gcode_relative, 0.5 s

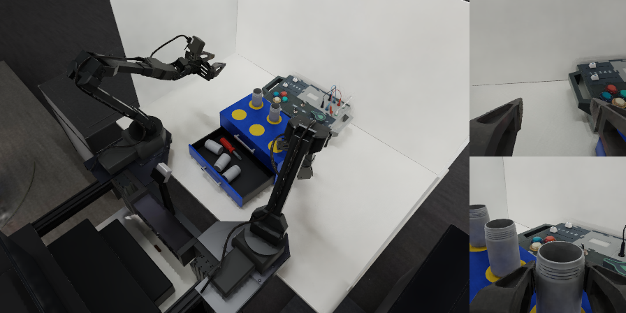R 386 -91 191, 70 72 0, 72 -70 -1, 38. L 353 287 286, 97 -5 -25, -7 -100 -7, 58. Camera -356 -521 1102, 43 43 -80, 71 -71 0

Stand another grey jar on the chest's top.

T1 G91 G1 X0.1 Y0.1 Z-3.1 A0.3 B0.2 C-0.2 S66.9
T2 G91 G1 X-0.2 Y0.3 Z-0.1 A0.0 B0.0 C0.0 S59.6
